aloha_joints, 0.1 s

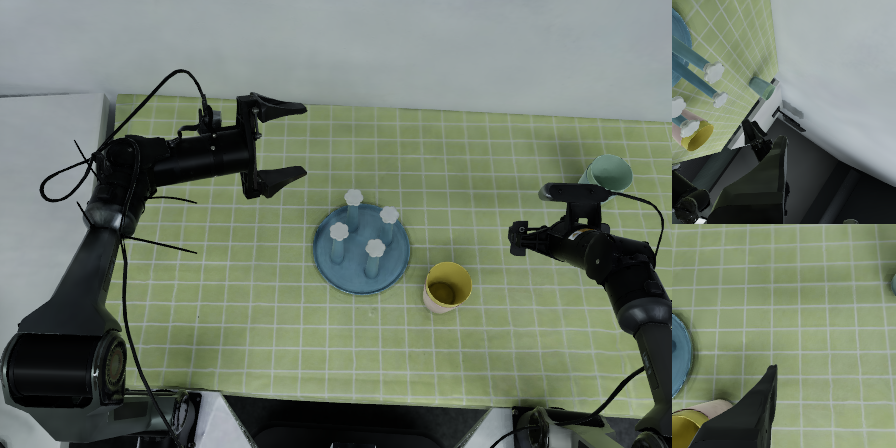R joints -3 74 -43 8 34 -11, 304 -300 144, 48 4 -88, 3 -100 -3, 99. L joints 1 87 -66 -81 63 -20, 364 105 306, 40 -87 -28, 56 0 83, 90. Camera -24 34 945, 38 1 -92, 4 -100 0
[0.014, 1.510, -1.147, -1.406, 1.095, -0.354, 0.89, -0.050, 1.291, -0.749, 0.143, 0.599, -0.188, 0.99]

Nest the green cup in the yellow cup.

[0.014, 1.510, -1.147, -1.406, 1.095, -0.354, 0.90, -0.214, 1.496, -0.950, 0.144, 0.583, -0.199, 1.00]
